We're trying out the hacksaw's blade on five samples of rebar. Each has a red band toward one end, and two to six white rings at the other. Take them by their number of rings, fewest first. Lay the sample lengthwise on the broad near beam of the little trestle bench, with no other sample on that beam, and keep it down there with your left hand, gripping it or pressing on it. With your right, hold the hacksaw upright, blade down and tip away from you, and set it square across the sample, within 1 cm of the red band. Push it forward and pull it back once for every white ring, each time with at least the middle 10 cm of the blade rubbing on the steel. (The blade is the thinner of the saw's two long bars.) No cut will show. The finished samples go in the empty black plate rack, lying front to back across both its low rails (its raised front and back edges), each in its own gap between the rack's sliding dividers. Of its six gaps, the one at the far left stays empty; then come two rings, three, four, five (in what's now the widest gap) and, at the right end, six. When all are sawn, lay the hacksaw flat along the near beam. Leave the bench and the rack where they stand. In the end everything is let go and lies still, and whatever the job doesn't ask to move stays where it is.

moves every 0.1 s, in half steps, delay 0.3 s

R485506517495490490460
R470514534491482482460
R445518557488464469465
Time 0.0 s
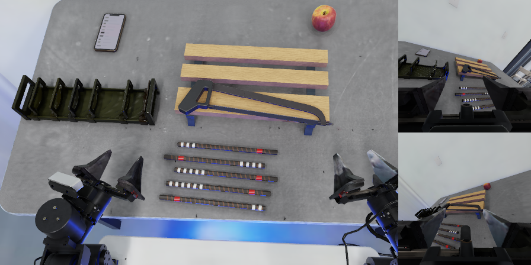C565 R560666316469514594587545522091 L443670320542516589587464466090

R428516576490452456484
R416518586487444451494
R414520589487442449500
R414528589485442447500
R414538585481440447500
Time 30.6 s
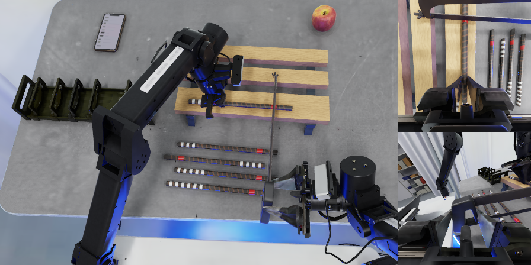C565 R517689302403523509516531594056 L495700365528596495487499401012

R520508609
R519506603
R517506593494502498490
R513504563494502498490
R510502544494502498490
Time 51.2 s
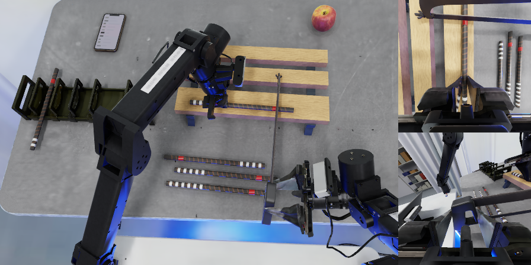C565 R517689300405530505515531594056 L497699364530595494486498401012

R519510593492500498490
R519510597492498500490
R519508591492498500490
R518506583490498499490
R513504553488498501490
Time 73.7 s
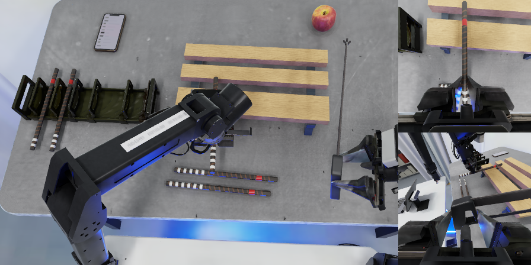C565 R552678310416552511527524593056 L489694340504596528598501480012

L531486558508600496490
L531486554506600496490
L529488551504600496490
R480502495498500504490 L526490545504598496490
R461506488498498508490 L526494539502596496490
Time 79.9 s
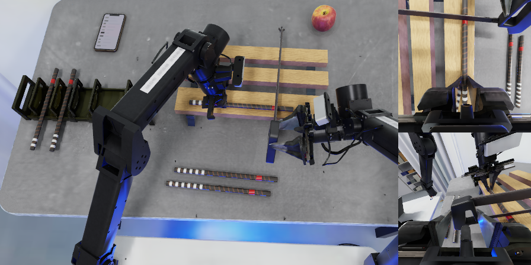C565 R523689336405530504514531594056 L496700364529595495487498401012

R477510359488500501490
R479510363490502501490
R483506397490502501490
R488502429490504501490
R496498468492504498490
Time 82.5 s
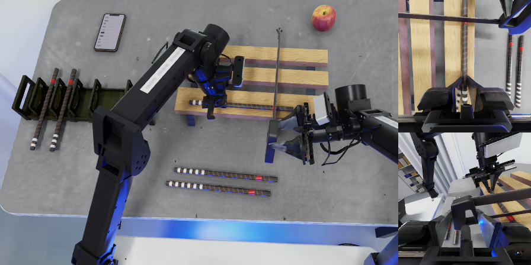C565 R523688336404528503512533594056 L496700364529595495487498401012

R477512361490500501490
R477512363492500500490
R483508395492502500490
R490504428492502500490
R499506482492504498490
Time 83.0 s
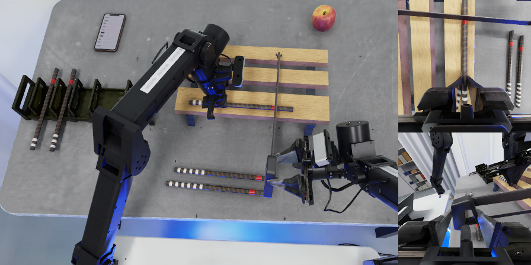C565 R518690308404529503512531594056 L496700364529595495487498401012

R503508516492502498490
R511508556
R516510579494502498490
R521510597494502498490
R521512603492500498490
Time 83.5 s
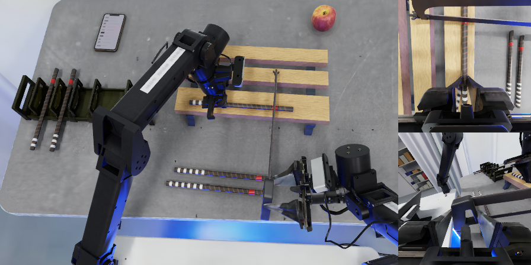C565 R517689305404528503512532594056 L496700364529595495487498401012

R521510597492500498490
R521510587490500499490
R515508559490500499490
R512508537490500497490
R504510492490502497490
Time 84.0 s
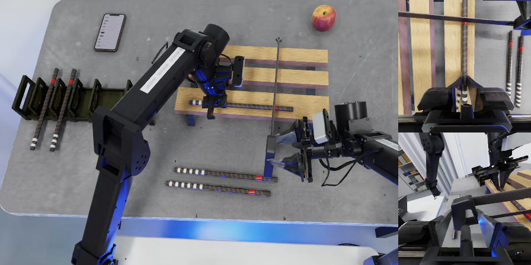C565 R521689331404527503512531594057 L496700364529595495487498401012

R498512458492502496490
R489514408492502498490
R482516375492500500490
R477514359490500501490
R479514363492500498490
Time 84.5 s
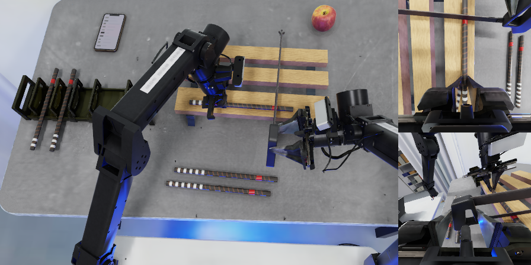C565 R522689329404528504514531594057 L496700364529595495487498401012

R485510395490502499490
R488506427490502501490
R496482466492504500490
R499460486492502500490
R502472496
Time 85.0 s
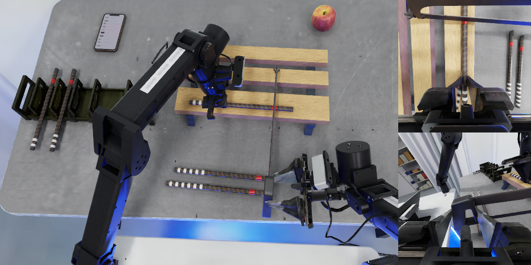C565 R517690301404528503512532594057 L496700364529595495487498401012

R500488500
hold
hold
R498498502
R498496502
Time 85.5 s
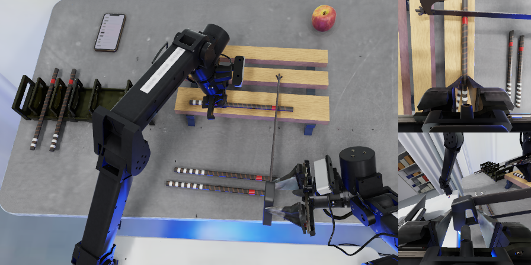C565 R517685299404529503514537592057 L496700364529595495487498401012

R500496502
R500496504
hold
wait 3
R516482505503502490490
R535464510507506480490
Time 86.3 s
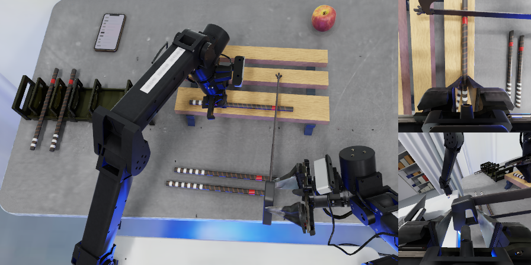C565 R517685299404529503513536592057 L496700364529595495487498401012

R563470515507506478490 L490482495
R583488516503504480490 L479464489
R595502513497500484490 L441456485498486500490
R594500507499496490490 L405450485498468500490
R590498505502496494490 L374460496502448498490
R584496504500496496490 L364474503504438498490
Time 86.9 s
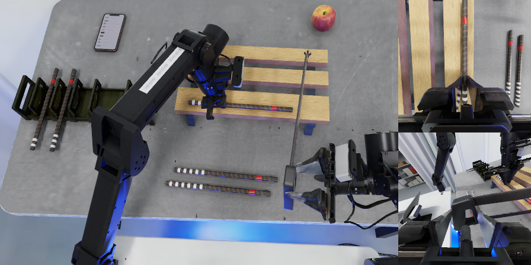C565 R533678307410542511524527593057 L493698362528596494489497401012

R562496499498496498490 L362482503502434498490
R540494494 L364482505502434496490
R513492487492498504490 L364480503504434496490
R499492484490500507490 L362482501504434498490
R491492482488500507490 L362482501504434498490
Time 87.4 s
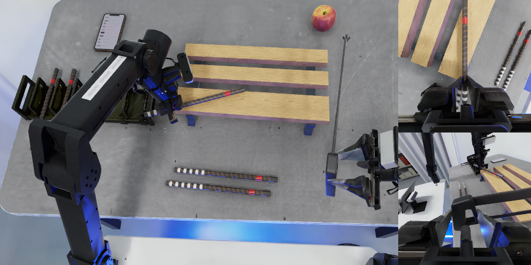C565 R552679312413548513525520595057 L460695361527596508536498407012

R491492484488500507490 L362484501504434498490
R491492484488500507490 L362484501504434498490
R491492484488500507490 L362484501502434498490
R493494488490500507490 L366482501504436498490
R496496494494500504490 L368482499504438500490
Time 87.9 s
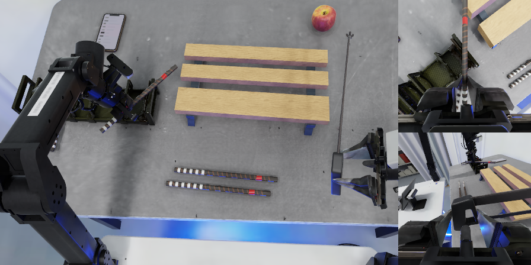C565 R553678312413548513525520595056 L426695361518596522579499439012

R496498498 L390484500504448500490
R498498500 L408484501504456500490
L436482505504468500490
L452482504504476500490
L476482503504488500490
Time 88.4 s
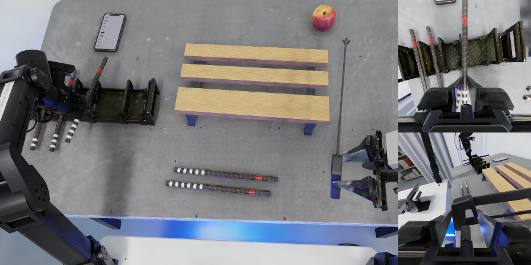C565 R552678310412547510524524594056 L398695360507596527598499480012

L490482503504496502490
L496482504
L496482504
L496482504
L496482504
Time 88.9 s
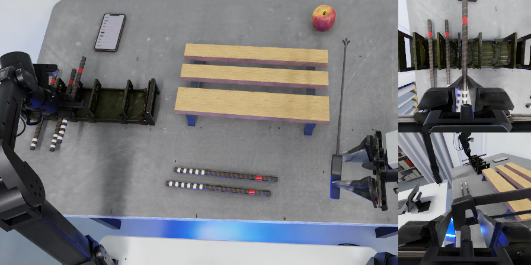C565 R552678310412546510524524594056 L392695361504596527600499490012

L498484502
L498488500
L498494500
hold
hold
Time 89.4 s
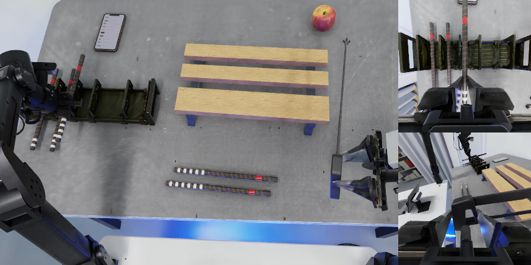C565 R552678310412546511524524594056 L392693361503596529600500490012

hold
L500520500
L500540502
L500568502
L500584502
L500574502
L498558502
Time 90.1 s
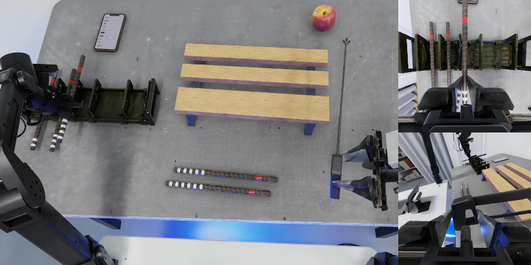C565 R552678310412546511524524594056 L392698361503595530600500490012

L498542504
L500540502
L502528500
L502516498
L502508498
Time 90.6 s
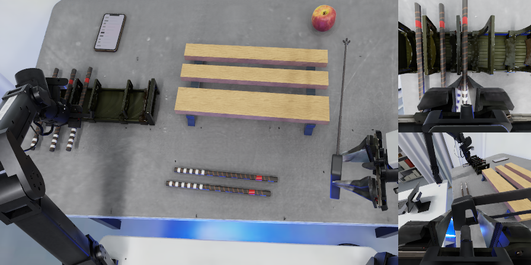C565 R552678310412546511524524594056 L392711361503595530600500491012

L502508498
L502508498
L502508496
L502508496
L502506498
hold
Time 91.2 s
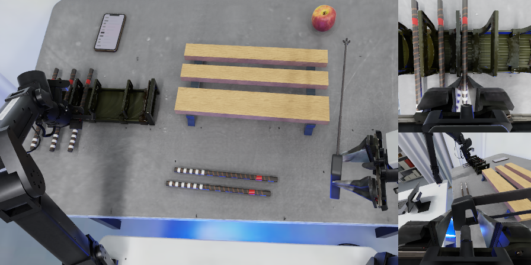C565 R552678310412546511524524594056 L392712361503595530600500490012

hold
hold
L502502498498500498519
L502502498498500498519
L502502498498500498515
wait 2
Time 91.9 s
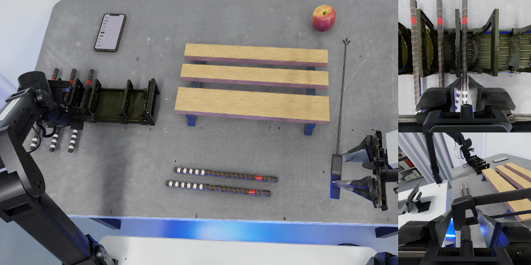C565 R552678310412546511524524594056 L392713361503595530600500490028

hold
hold
hold
hold
L497478488
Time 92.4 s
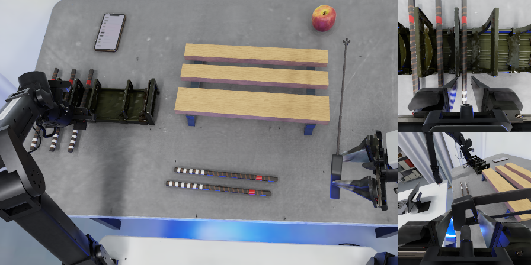C565 R552678310412546511524524594056 L392713361504596529600499490030

L497454478
L522440463502512502500
L548440455502524500500
L593472447498546500500
L623500446496560498500
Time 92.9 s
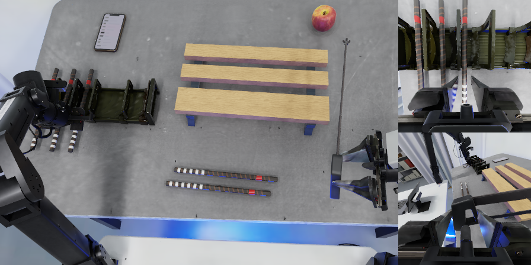C565 R552678310412546511524524594056 L392706358503595530599500489030

L637512447498566500500
L638508451500568500500
L632506453502566500500
L632506451502566500500
L632506449500566500500
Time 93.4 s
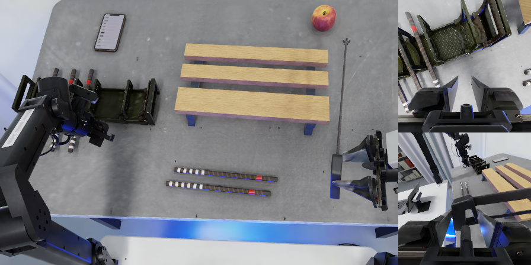C565 R552678310412546511524524594056 L419703346516596524585499447030

L632506449500566498500
L631508447500566498500
L629508445500564500500
L627510445498564500500
L628508451500564500500
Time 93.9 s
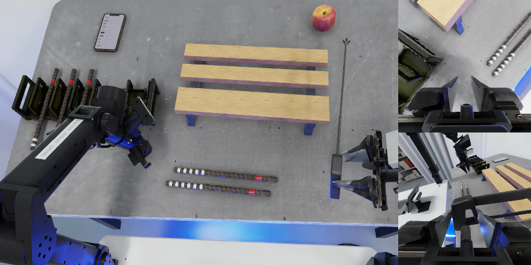C565 R552678310412546511524524594056 L451704335527595513545500410030

L612504458500556498500
L596504461500548498500
L567502471500534500500
L547502478498526500500
L521500487498512500500
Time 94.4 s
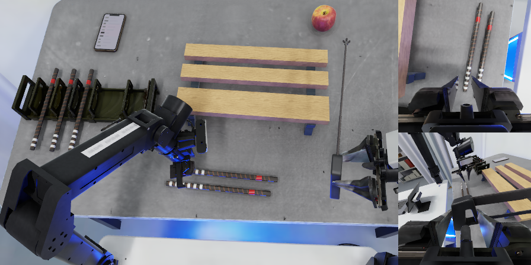C565 R552678310412546511524524594056 L479706325530596499498499400030

L508500492
L502498494
L502498494
L502498494
L502498496
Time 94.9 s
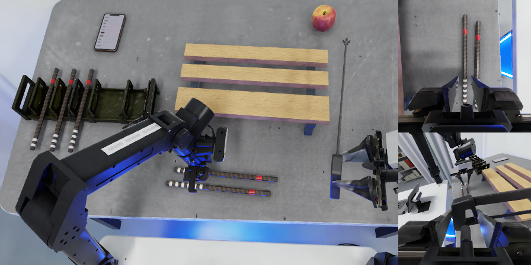C565 R552678310412546511524524594056 L485707323529596495487499401030

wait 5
L498518500
L498536502
L498544504
L498544504
L500536504
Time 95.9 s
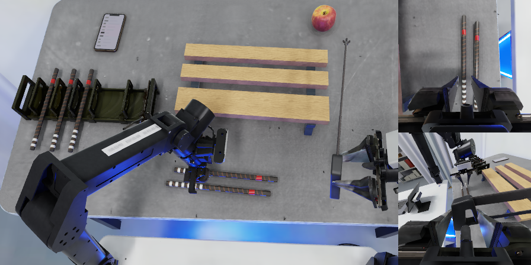C565 R552678310412546511524524594056 L485709322529595495487498401030

L500532504
L500518504
L498510502
L498506502
L498504500
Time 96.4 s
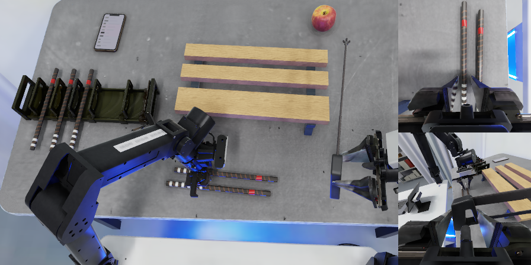C565 R552678310412546511524524594056 L485716322529595495487498401030

L498504500
L498504500
L498504502
hold
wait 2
L500500500500500500470
